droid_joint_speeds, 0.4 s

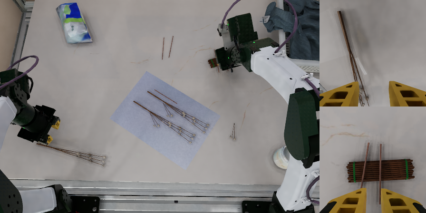R joints 16 116 85 -29 1 -1, 475 -174 60, 46 12 -88, 28 -96 1, 13. L joints 17 83 54 -65 4 -54, 210 356 72, -5 -9 -100, 95 -33 -2, 28. Camera 0 -4 856, 35 5 -93, 3 -100 -4

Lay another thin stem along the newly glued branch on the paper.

[-0.05, 0.07, 0.08, -0.02, 0.00, -0.03, 0.86, 0.29, -0.01, -0.09, 0.09, -0.02, 0.18, 0.70]
